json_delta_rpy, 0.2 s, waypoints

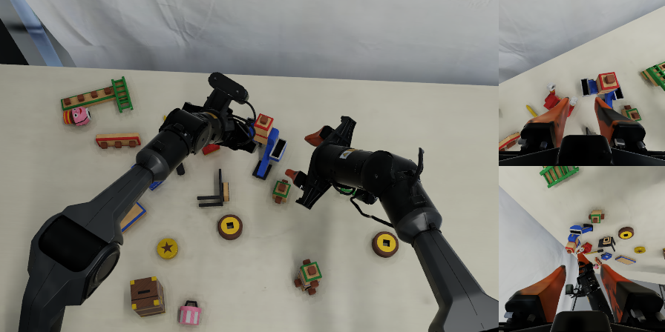R 398 -120 222, 50 46 -74, -84 45 -29, 63. L 518 18 128, 55 -27 -79, -51 -86 -6, 45. Camera -17 -42 989, 46 2 -89, 4 -100 0

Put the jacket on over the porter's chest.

{"right": {"position": {"x": 0.0, "y": 0.0, "z": -0.2}, "rotation": {"roll": 0.0, "pitch": 0.0, "yaw": -0.1}, "grip": 0.64}, "left": {"position": {"x": 1.5, "y": 32.5, "z": -18.9}, "rotation": {"roll": 0.8, "pitch": 3.4, "yaw": -8.8}, "grip": 0.85}}
